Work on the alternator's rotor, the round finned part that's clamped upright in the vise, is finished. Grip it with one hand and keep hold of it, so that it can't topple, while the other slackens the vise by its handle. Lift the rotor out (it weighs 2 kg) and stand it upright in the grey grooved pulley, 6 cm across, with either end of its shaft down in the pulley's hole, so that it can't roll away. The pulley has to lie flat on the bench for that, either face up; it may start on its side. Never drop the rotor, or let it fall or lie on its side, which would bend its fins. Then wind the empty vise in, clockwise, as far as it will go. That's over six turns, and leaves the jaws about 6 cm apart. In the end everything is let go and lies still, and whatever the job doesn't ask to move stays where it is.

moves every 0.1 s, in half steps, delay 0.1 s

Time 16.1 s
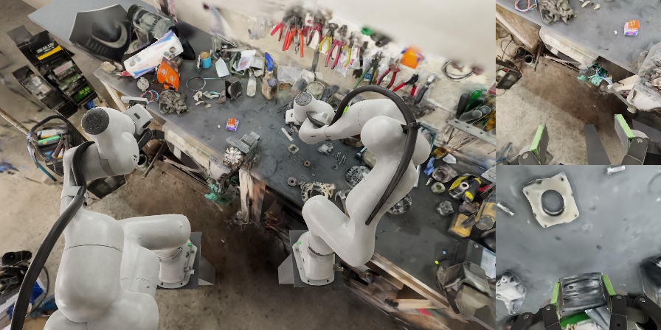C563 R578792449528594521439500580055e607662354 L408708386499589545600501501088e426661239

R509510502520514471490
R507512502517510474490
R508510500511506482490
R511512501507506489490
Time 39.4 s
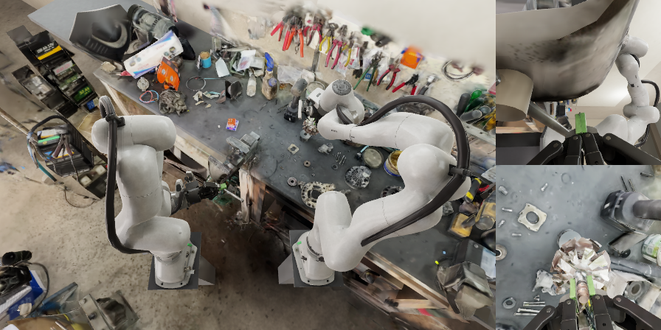C563 R583761443499596528498472596016e621652323 L477773365595496530491402515000e421657356

R481510499
R496508501
R504512499
R499518498
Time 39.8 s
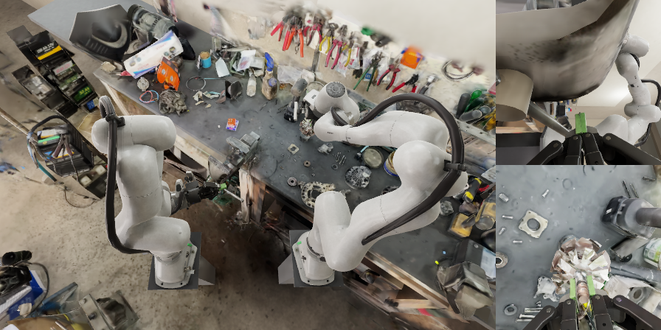C563 R580763443500596528498472596016e620652325 L477773365595496530491402515000e421657356

R493516498
R493514498
R498512499
R501510498
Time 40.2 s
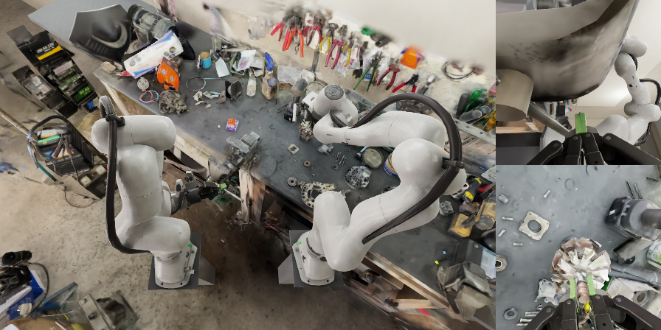C563 R579766442500596528498472596016e620652326 L477773365595496530491402515000e421657356

R500504500
hold
hold
R500504500
R500506500
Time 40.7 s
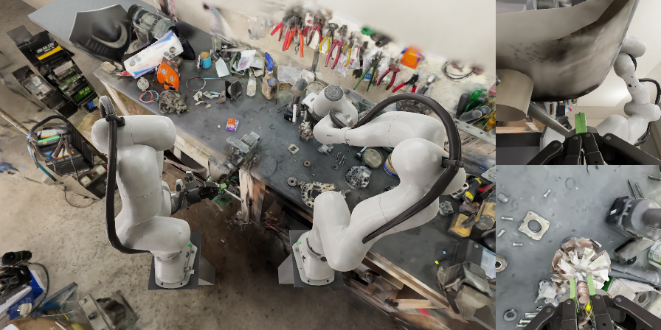C563 R579766442500596528498472596016e620652327 L477773365595496530491402515000e421657356

R499508498
R500506500
R500506500
R500506500
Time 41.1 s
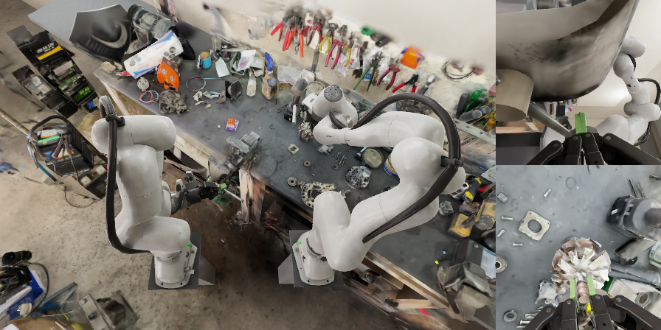C563 R579767442500596528498472596016e619653327 L477773365595496530491402515000e421657356

R498508501
R498508501
R500506500
R501506498
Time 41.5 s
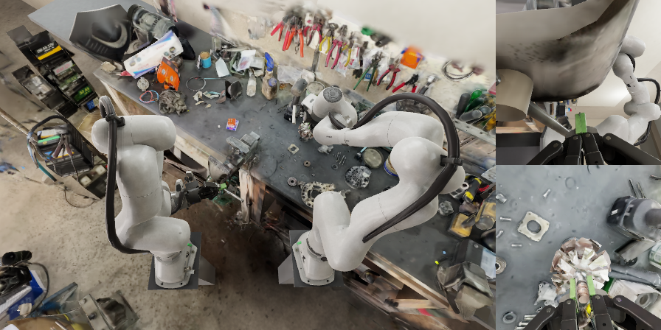C563 R579768443500596528498472596016e620653328 L477773365595496530491402515000e421657356

R501506498
R500500500
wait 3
R500500494
R498500488
R499502484
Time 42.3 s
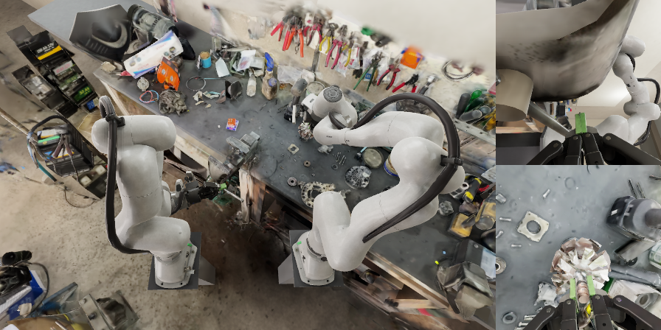C563 R579768442500596528498472596016e620653328 L477773365595496530491402515000e421657356

R500500485
R502500491
R501500496
R501500504496500499490
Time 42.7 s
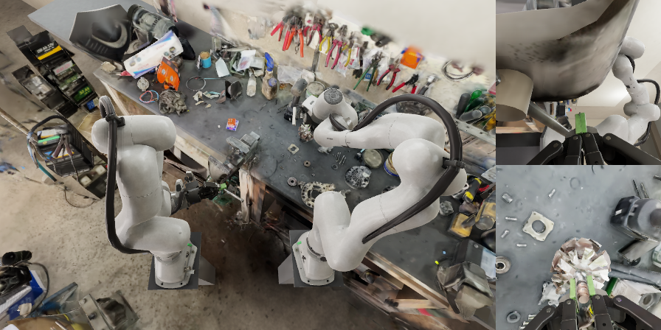C563 R579768440500596528498472596016e620653327 L477773365595496530491402515000e421657356

R501498510489500499490
R500498513487500498490
R498498513485500500490
R498500513485500500490
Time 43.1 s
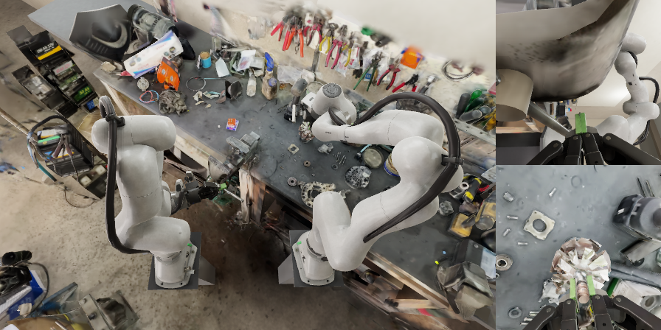C563 R579768442501598521498479598016e621655330 L477773365595496530491402515000e421657356

R502500512485500500490
R500498513487500500490
R499498511487500500490
R499500511485500500490
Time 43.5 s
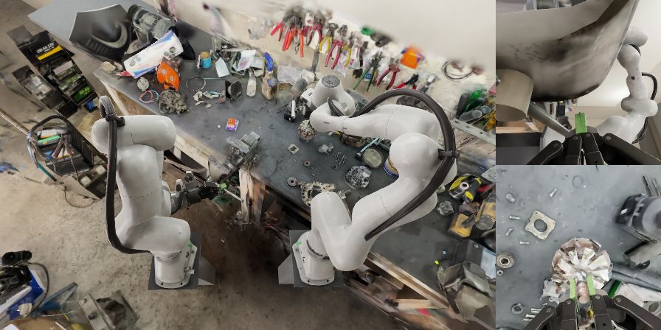C563 R579768445501599512499488599016e621658336 L477773365595496530491402515000e421657356

R500500513485500498490
R499500511485498498490
R500500508485498500490
R501506504492500500490
